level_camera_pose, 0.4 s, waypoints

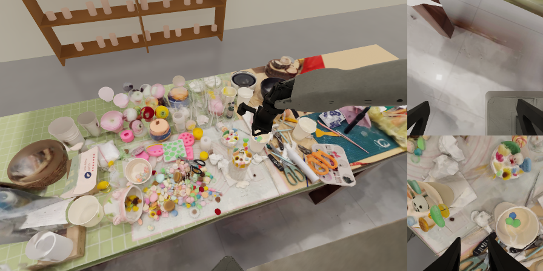R 221 634 498, -18 98 6, 33 0 94, 27. L -341 840 -101, -28 90 32, 76 0 65, 89. Base. Head -40 54. Camera 861, 2 80 60, 100 -2 0
R555658374482598506533500594027 L415710225472590532576500565089 B500500500 E500500

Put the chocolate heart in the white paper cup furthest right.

R542645354478596519560498580029 L415710225472591532576500565089
